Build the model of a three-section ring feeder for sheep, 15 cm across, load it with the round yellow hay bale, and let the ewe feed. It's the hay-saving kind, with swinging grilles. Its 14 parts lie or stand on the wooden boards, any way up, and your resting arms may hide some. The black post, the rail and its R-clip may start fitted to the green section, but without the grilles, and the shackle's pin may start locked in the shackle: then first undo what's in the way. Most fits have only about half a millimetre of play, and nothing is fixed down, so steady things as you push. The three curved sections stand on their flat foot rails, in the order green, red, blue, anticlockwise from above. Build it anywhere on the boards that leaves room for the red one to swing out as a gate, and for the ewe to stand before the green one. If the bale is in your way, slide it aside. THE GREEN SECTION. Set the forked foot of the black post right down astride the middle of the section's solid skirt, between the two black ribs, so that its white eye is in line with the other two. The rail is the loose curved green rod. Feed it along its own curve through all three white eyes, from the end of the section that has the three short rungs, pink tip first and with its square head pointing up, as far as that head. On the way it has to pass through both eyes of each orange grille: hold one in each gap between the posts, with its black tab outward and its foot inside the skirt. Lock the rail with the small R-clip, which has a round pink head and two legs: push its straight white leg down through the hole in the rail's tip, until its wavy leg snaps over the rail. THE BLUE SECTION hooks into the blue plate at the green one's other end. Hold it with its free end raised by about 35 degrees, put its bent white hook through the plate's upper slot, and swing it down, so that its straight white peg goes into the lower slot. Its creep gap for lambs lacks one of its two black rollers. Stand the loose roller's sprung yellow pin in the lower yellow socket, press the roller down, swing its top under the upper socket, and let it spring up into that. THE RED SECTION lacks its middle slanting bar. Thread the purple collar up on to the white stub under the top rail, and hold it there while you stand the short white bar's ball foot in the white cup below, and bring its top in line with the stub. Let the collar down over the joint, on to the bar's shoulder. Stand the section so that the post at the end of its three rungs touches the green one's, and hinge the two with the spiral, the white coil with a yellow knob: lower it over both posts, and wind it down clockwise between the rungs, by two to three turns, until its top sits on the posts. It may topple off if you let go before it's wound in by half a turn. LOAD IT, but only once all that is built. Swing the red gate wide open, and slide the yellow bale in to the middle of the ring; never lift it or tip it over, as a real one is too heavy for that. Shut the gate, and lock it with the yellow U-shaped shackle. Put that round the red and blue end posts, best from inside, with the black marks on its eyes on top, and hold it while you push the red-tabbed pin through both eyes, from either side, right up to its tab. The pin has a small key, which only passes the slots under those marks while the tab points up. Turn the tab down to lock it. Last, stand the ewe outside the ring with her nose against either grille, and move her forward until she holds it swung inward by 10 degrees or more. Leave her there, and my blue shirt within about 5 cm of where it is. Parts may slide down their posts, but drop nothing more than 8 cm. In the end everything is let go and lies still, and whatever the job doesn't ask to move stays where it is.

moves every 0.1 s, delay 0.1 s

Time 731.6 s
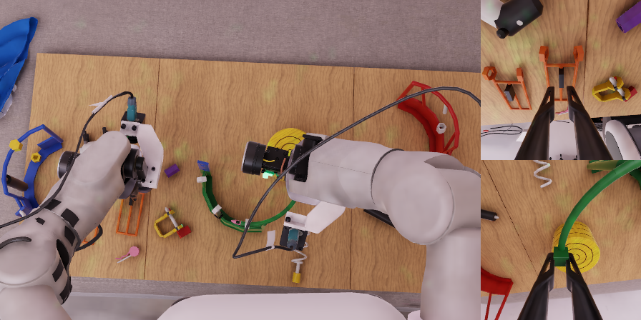C579 R521731285500600499403501524011e549659269 L460751284498598481599500486014e444690254

Re496496499
hold
hold
hold
R501500501500498500490
R502500503500495500490
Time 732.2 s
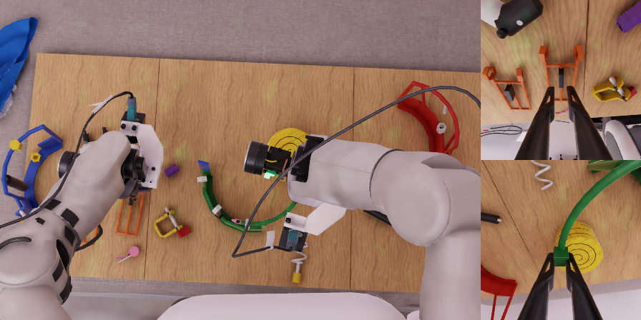C579 R522731284500600498403501526011e549658269 L460751284498598481599500486014e444690254

R502500504500494500490
R501500505500494500490
R500500503500497500490
R500500503501497500490
R501500503501495500490
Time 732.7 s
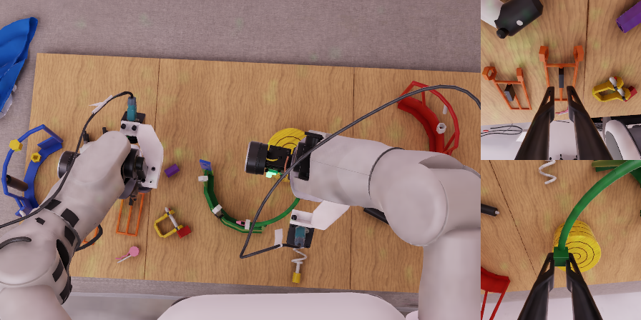C579 R522731286500600498402501518011e548658269 L460751284498598481599500486014e444690254

R501500503500496500490
R501500504500496500490
R500500504500495500490
R500500503500496500490
R501500503500495500490e504504501
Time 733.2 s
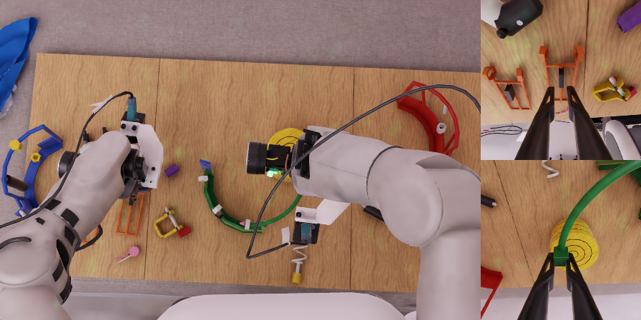C579 R522731287500600498401500510011e548659269 L460751284498598481599500486014e444690254

R501500504500494500490e505505501
R501500503500497500490
R500500503500497500490
R500500504500495500490
R501501503500496500490
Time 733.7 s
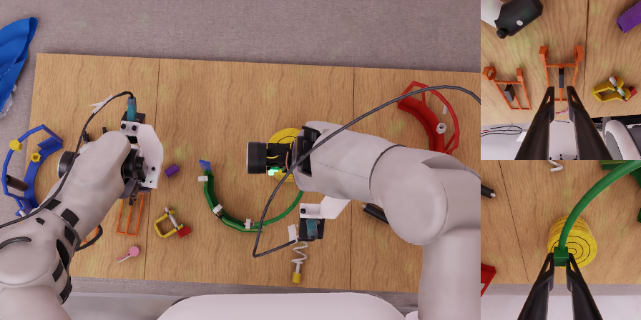C579 R523731289500600498400500502011e548660269 L460751284498598481599500486014e444690254

hold
hold
hold
hold
L500506498
L500511497
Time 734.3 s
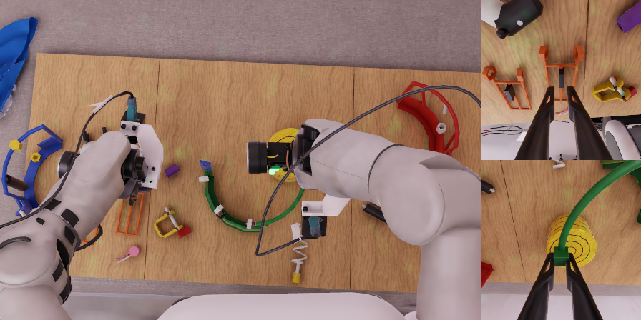C579 R523731289500600498400500500011e548660269 L460751284498598481599500486014e444690254

L500514496
L500509498
L501507497
L501508497
L500506498499500500486
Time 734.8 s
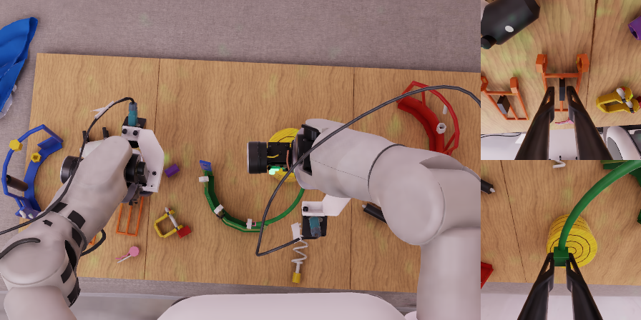C579 R523731289500600498400500500011e548660269 L460756283498598481599500486014e446692253

L500503499499500500486
hold
hold
hold
L500495499
L500489499
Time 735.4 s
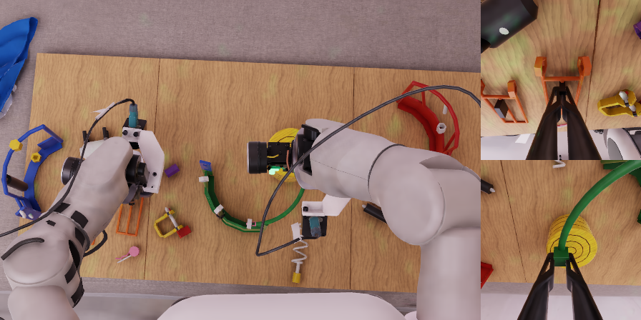C579 R523731289500600498400500500011e548660269 L460757283498598481599499486004e446692253

L500489500
L501489500
L501487500
L500485501
L500487501
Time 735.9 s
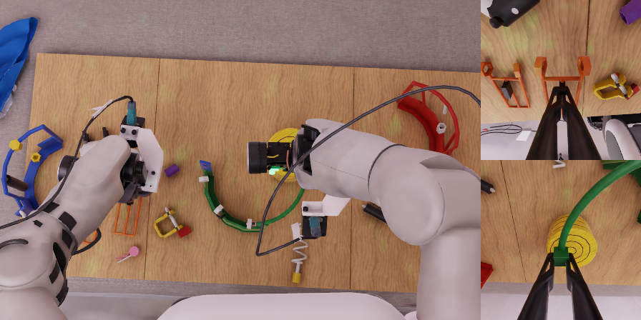C579 R523731289500600498400500500011e548660269 L460751283497598480599500486004e443690253

L500493501
L500498500
hold
hold
L503494499503500499496
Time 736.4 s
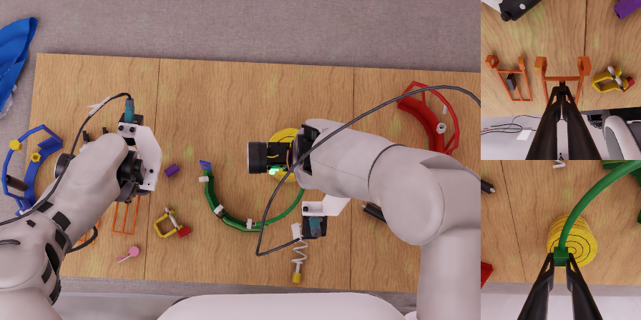C579 R523731289500600498400500500011e548660269 L459748283498598481599500486004e441688253

L506489499506501498496
L506487499508501498496
L506487498508501498496
L505488498507501498496
L506489498507501497496
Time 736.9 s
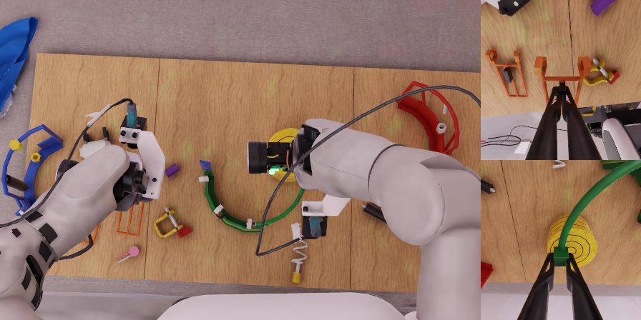C579 R523731289500600498400500500011e548660269 L462743282500600492599498484004e436686250

L507488498508501497496
L507488498508501497496
L506488498508502498496
L504492498506501499496
L506493498507501498496
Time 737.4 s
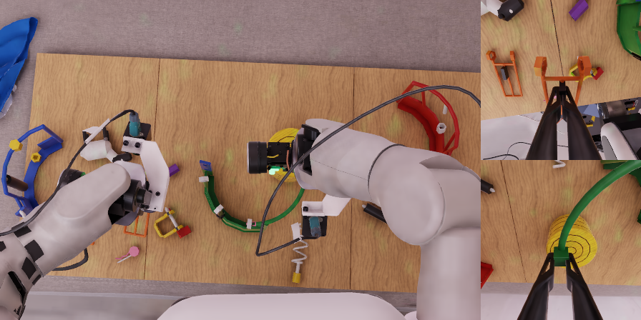C579 R523731289500600498400500500011e548660269 L466737281505600505598496482004e432684247

L509492497510502496496
L510492496512502496496
L510494495513501496496
L512495495514502495496
L509498495509501497496
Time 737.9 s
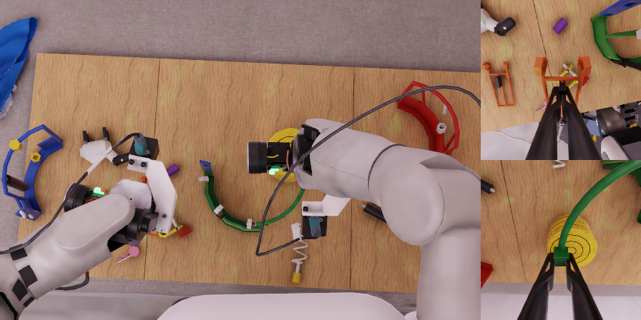C579 R523731289500600498400500500011e548660269 L470732280511596526597495478004e429686242

L510500495510501496496
L513500495514502495496
L510500495509502496496
L510500495509501496496
L512499496514502496496
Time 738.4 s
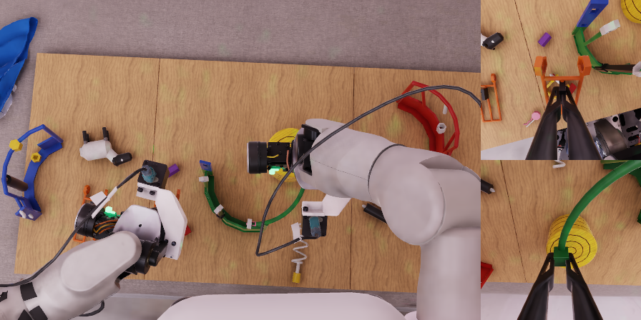C579 R523731289500600498400500500011e548660269 L476732278518588544596493474004e430695233

L510501495510502496496
L510501495510502496496e506513482
L512500495514502496496e508517478
L509501494509501496496
L509500495509501496496
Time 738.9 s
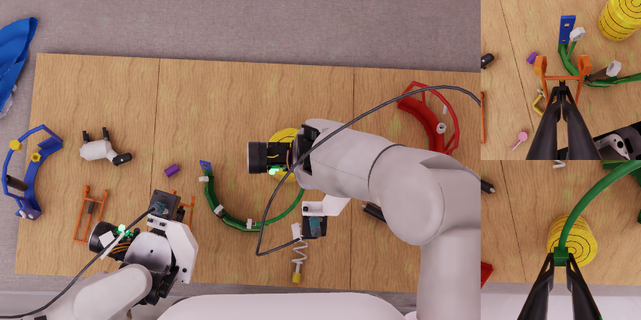C579 R523731289500600498400500500011e548660269 L481732277525574562595494469004e433701225

L512499496514502495496
L511501494509502497496e510512480
L509502494509501497496e513512478
L510501495512501495496
L509502495509501497496
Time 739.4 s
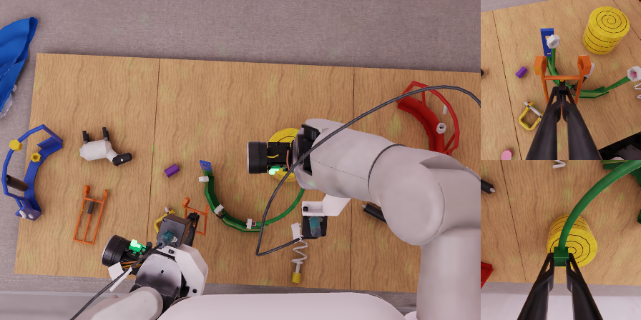C579 R523731289500600498400500500011e548660269 L486731275531557576594494465004e437705217

L509502496508501497496
L509502496510502497496e513508482
L509503495509502497496e514508480
L505503496506500497496
L505503497506500498496
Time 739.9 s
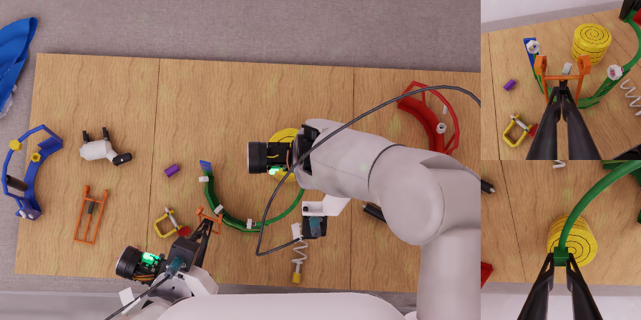C579 R523731289500600498400500500011e548660269 L491731273536542583592495462004e441708210

L505503497506501498496
L506504497505501498496
L506503497505501499496e509503492
L506503497505501499496e509503492
L503503498504500498496
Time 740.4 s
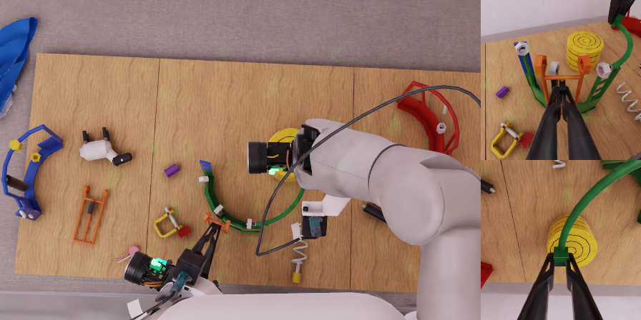C579 R523731289500600498400500500011e548660269 L493732272539531587592497460004e444709208

L502502499
L503502498502500499496
L503502498503501499496
L503502498503501499496
L503502498503501499496
